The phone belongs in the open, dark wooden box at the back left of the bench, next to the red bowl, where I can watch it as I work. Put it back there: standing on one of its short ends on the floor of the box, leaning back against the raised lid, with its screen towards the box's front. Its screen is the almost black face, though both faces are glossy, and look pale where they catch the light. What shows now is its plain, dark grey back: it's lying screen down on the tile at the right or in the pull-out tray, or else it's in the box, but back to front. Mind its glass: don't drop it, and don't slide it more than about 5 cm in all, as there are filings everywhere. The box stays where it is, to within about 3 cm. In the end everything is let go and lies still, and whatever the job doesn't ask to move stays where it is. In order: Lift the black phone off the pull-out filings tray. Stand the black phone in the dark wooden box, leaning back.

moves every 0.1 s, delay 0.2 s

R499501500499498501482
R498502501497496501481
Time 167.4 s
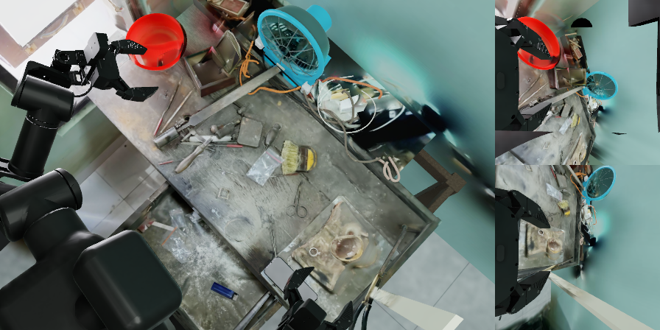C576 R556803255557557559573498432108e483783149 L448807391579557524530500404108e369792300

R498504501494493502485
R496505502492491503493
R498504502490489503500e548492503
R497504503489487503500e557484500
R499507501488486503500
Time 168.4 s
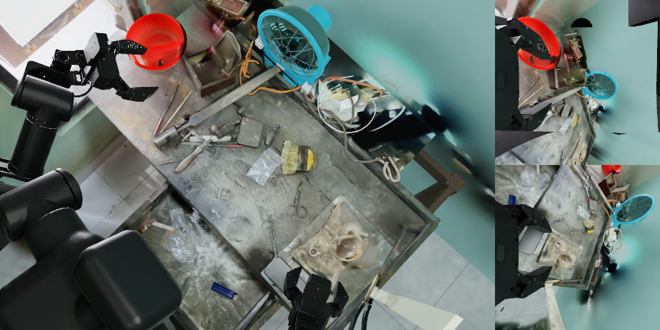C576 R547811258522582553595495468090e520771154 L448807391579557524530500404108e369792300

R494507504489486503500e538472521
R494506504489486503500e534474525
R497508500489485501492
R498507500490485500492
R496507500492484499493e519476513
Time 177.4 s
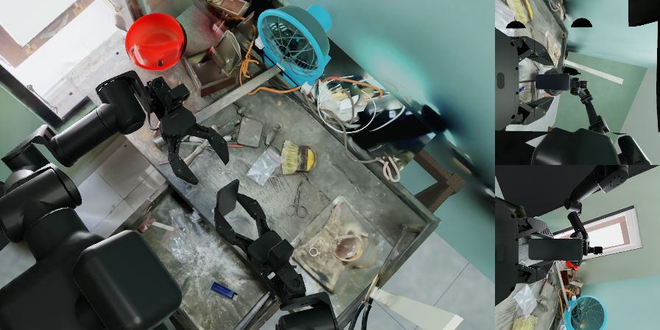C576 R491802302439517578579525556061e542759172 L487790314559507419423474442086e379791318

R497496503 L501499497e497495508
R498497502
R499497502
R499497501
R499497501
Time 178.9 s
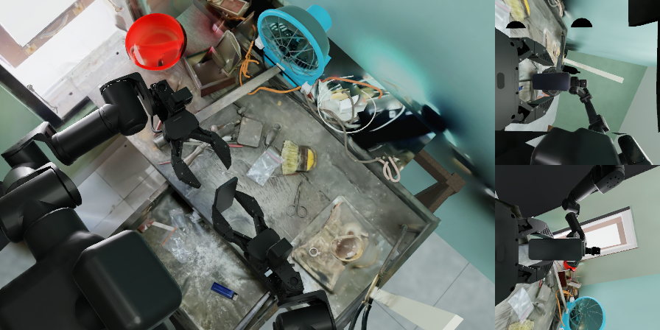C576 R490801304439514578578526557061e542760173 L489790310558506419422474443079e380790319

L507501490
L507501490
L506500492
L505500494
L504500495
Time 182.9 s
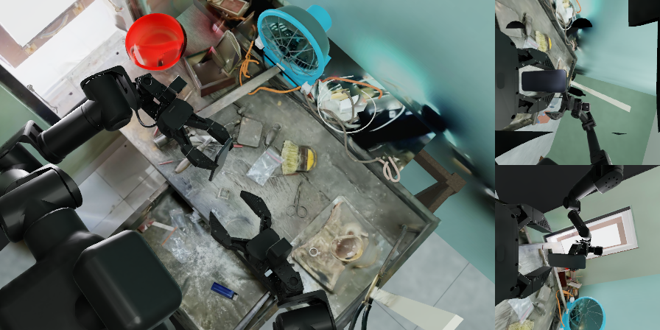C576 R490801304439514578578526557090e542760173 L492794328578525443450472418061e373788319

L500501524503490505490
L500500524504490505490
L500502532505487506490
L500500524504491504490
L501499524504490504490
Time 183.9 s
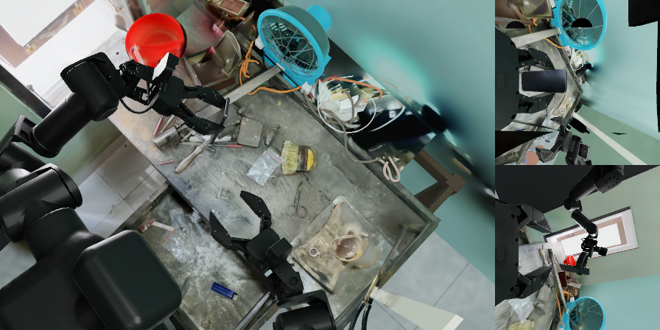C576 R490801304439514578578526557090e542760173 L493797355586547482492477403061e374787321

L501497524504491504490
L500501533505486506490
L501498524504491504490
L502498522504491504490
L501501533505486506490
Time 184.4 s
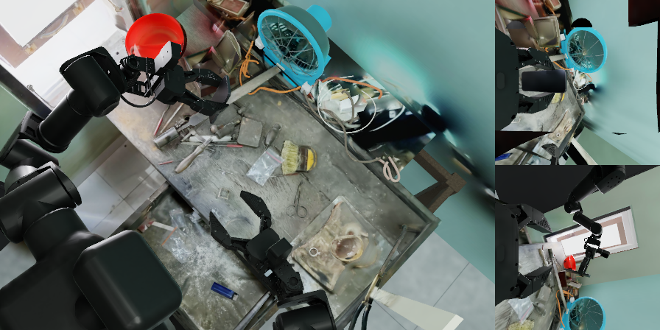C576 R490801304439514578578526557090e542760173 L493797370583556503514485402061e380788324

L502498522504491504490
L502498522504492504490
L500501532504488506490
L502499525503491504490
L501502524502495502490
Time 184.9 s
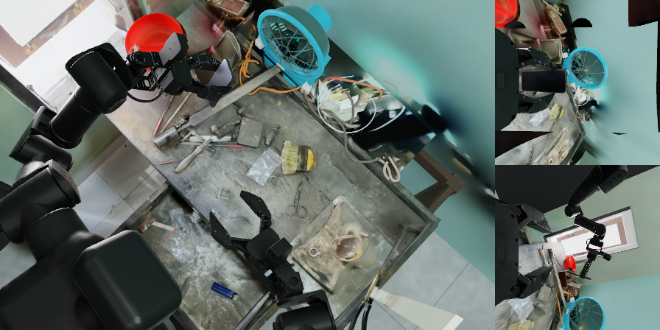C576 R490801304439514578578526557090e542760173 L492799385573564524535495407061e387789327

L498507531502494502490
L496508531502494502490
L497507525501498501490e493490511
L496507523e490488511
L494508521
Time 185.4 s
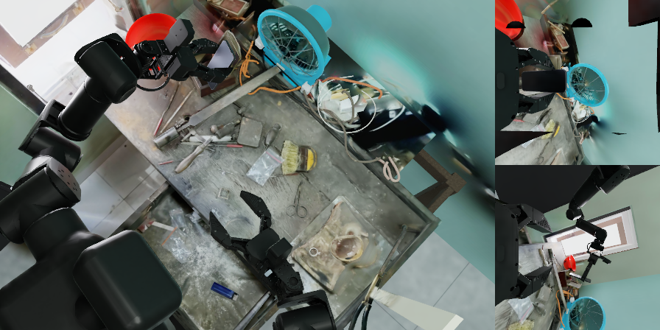C576 R490801304439514578578526557090e542760173 L492802397569565531542498409061e391787331

L497508514
L497505512501499501490
L498503510
L499501508
L499501508
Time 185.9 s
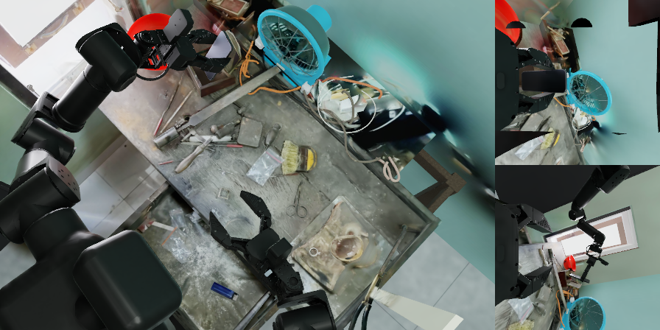C576 R490801304439514578578526557090e542760173 L490805404568566532543499410061e388784334

L499501507e495494505
L499501506e494494505
L497502507
L498503506
L499501505
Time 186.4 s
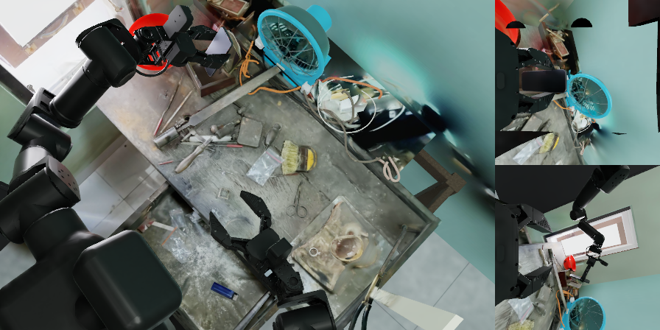C576 R490801304439514578578526557090e542760173 L490806407568565533544500410061e387782336

L500500503
L500499502
L500498502
L500499501
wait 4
L500506501
L500513501499500501490
L500527499498500502490
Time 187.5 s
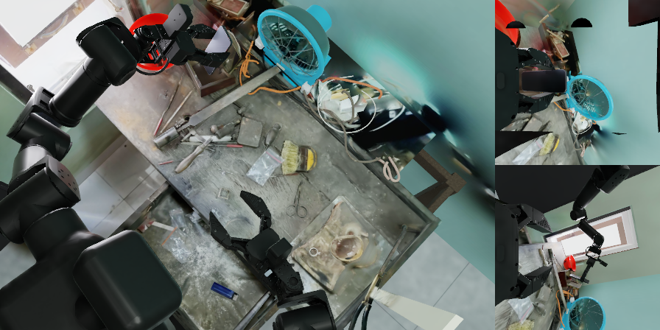C576 R490801304439514578578526557090e542760173 L490806409568565533544500410061e387782336

L501530499498500503490
L500528497498500503490
L501521499499500502490
L500519499499500502490
L500517499
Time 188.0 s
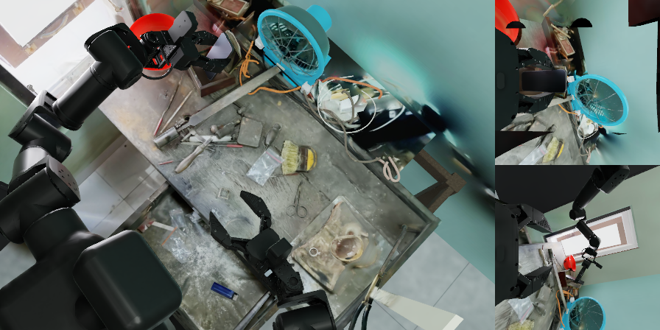C576 R490801304439514578578526557090e542760173 L490818409566568532544500410061e387783335

L500513500499500502490
L500511499
L500507500499500502490
L500506501
L500506501499500502490
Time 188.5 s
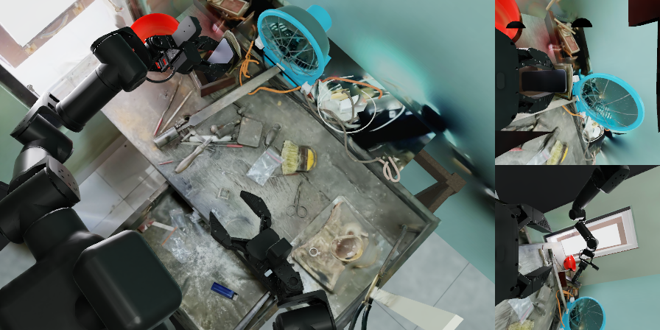C576 R490801304439514578578526557090e542760173 L490824408564571531543500410061e388783335

L500506500
L501504500499500501490
L501504500499500502490
L501504500
L500502500
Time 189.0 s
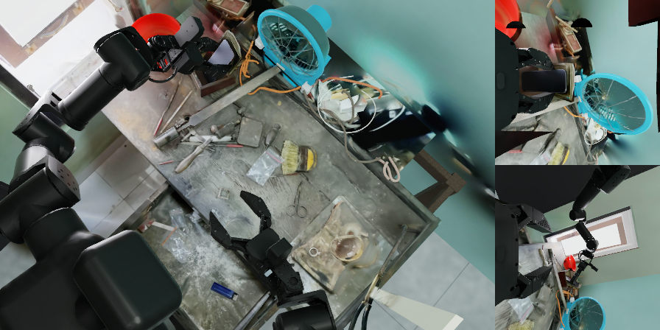C576 R489801304439514578578526557090e542760173 L490827408562573530543500410061e389783336

hold
hold
hold
L500501500499500501514
L500501500499500501511
L500500500500500500509
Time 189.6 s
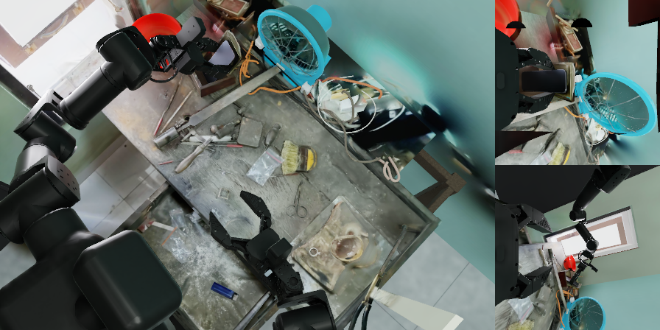C576 R489801304439514578578526557090e542760173 L490827408561574529543500410062e390783336

L499502499
hold
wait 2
L497497498
L494494497
L488483495500500500514
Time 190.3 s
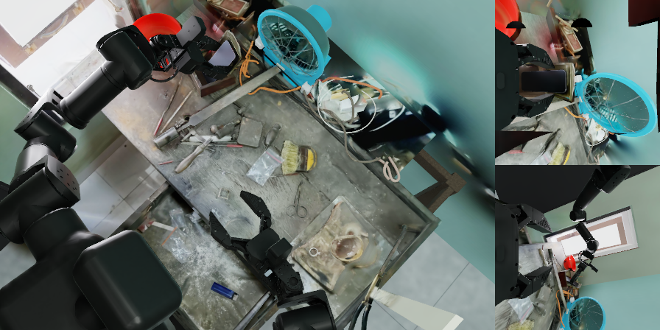C576 R489801304439514578578526557090e542760173 L490827408561574529543499410071e389782336

L483476492500500500514
L480468492501500500510
L479465491
L484471494
L489480497
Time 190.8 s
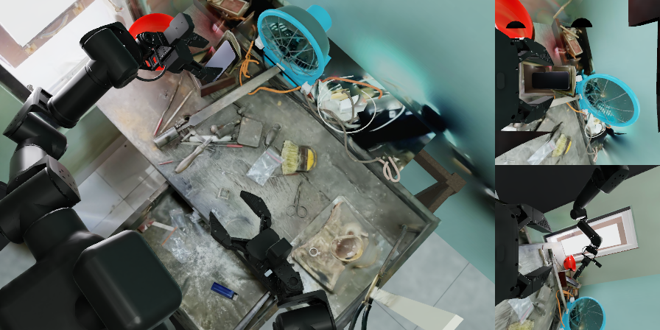C576 R489801304439514578578526557090e542760173 L482815404561574528543499410084e384781336

L494492498
L498497500
hold
hold
hold
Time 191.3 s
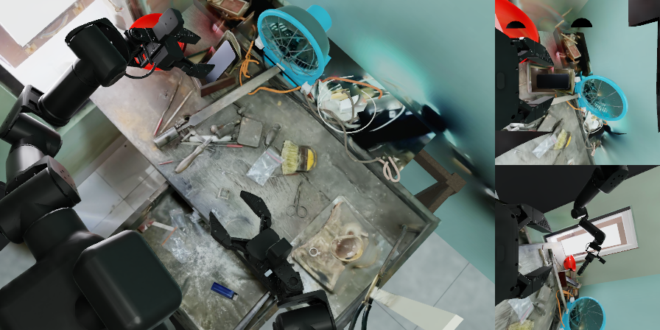C576 R489801304439514578578526557090e542760173 L479810403561574529543500410084e382780336

hold
hold
hold
hold
hold
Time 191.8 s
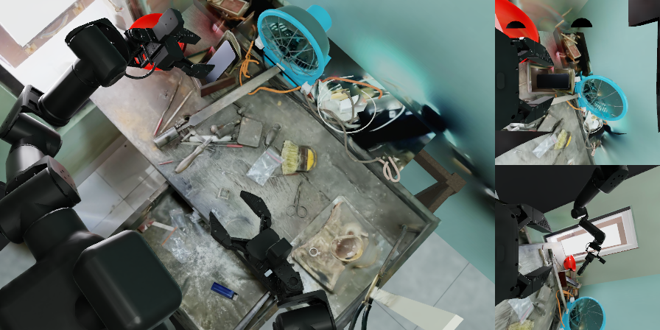C576 R489801304439514578578526557090e542760173 L479810403561574529543500410084e382780336

hold
hold
hold
hold
hold
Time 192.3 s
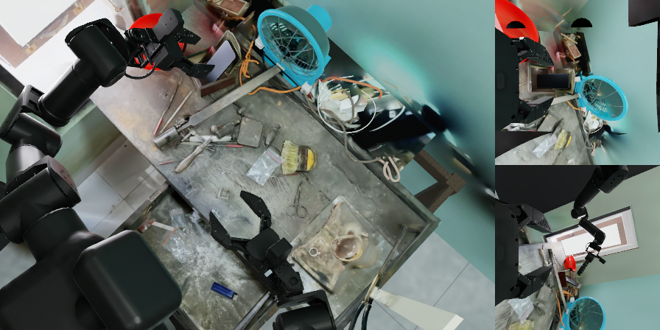C576 R489801304439514578578526557090e542760173 L479810403561574529543500410084e382780336

done
